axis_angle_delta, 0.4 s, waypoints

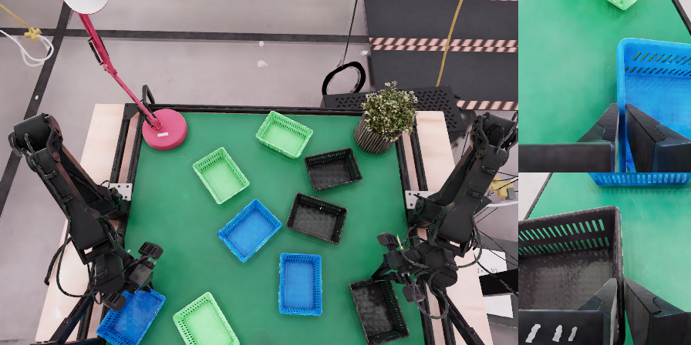R -181 -295 55, -34 66 -67, 94 24 -23, 5. L -222 315 54, -41 -37 -84, -87 44 22, 5. Camera -276 19 1004, 38 1 -92, 2 -100 0

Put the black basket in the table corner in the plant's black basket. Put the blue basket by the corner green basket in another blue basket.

right position: 2.5 0.2 6.5; rotation: -0.04 -0.03 -1.00 6.9; gripper: 0.0
left position: 0.8 -3.5 7.1; rotation: 0.20 0.16 0.97 2.1; gripper: 0.0
